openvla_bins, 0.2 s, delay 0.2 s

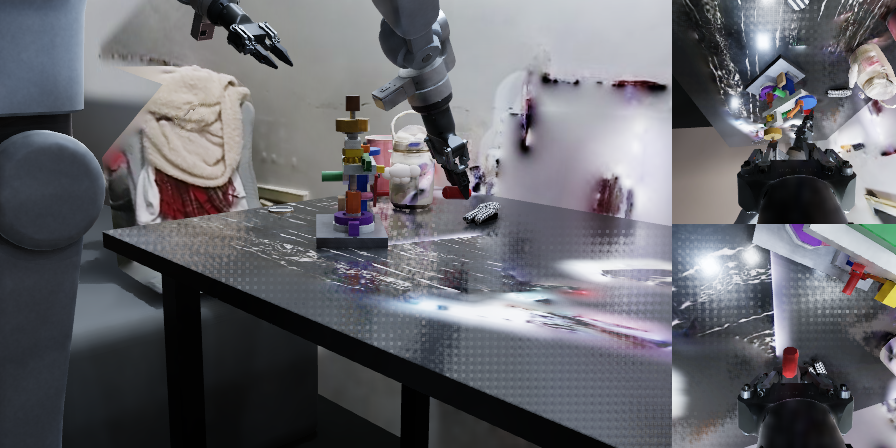R 221 -56 1303, 35 81 46, -36 -34 87, 22. L -102 -298 1385, 65 66 -38, 68 -26 69, 38. Camera 304, 0 -98 -22

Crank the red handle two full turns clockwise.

120 112 138 140 136 150 1 134 145 132 123 143 146 93
